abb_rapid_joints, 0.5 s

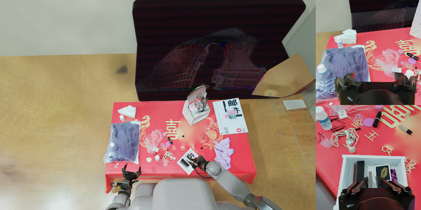R joints -61 36 -15 95 29 -26 -13, 356 -203 47, 34 38 -86, 74 -67 0, 17. L joints 113 -71 -27 -124 -12 14 -4, 306 212 199, 82 -12 -56, -16 -99 -2, 88. Camera 62 21 1518, 48 1 -88, -1 -100 -2
T_ROB_R: MoveAbsJ [-60.7,35.6,-15.0,94.8,29.0,-26.3,-12.8], vmax, fine, tool0;
T_ROB_R: g_MoveTo 16.6;
T_ROB_L: MoveAbsJ [112.5,-70.8,-27.3,-124.0,-11.8,13.7,-4.1], vmax, fine, tool0;
T_ROB_L: g_MoveTo 87.8;

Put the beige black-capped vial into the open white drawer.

T_ROB_R: MoveAbsJ [-38.4,40.0,-26.2,89.2,16.3,-37.2,-30.5], vmax, fine, tool0;
T_ROB_R: g_MoveTo 22.0;
